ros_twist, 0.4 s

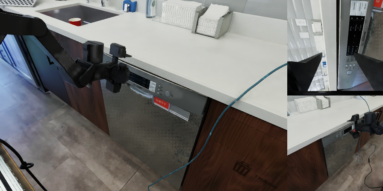R 574 44 -30, 96 1 -28, -28 0 -96, 86. Camera 122 -410 332, 60 49 -63, 64 -77 1

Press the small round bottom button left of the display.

twist: {linear: {x: -0.033, y: 0.153, z: -0.250}, angular: {x: 0.00, y: 0.06, z: 0.00}}
gripper: {position: 0.086}
